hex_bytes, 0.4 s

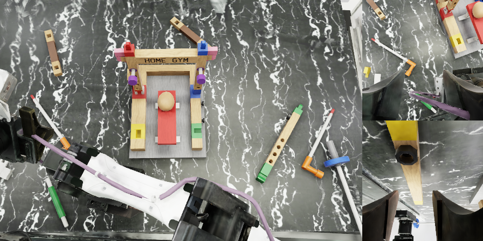R -87 763 85, 18 98 -6, 24 1 97, 50. L -260 556 189, 30 60 74, 95 -9 -31, 54. Camera 803, 2 94 34, 100 -2 0

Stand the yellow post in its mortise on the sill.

8008007FE7FC8077F771B8007FB80080880080065C
